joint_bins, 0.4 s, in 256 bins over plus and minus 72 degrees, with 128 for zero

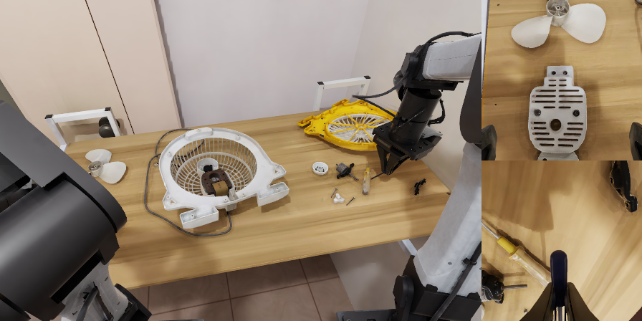R joints -14 104 76 -64 -1 49, 313 -296 67, -2 3 -100, -89 -46 0, 10. L joints 58 74 44 -35 35 45, 229 407 104, 67 -1 -75, 7 -100 7, 97. Camera -140 38 538, 73 0 -68, -4 -100 -4

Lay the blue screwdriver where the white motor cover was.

158 118 115 138 121 112 11 120 116 152 105 110 105 255
